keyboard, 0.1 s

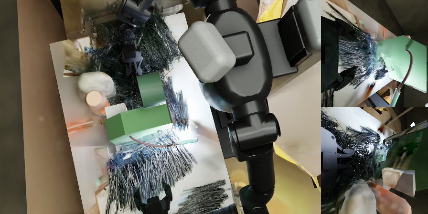R -111 1682 396, 7 67 -74, -100 0 -10, 12. L -43 1631 -38, -21 67 72, 96 1 28, 92. Camera 1739, 0 99 17, 100 0 0

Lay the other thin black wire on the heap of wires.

R> d2 r12 w10 z41
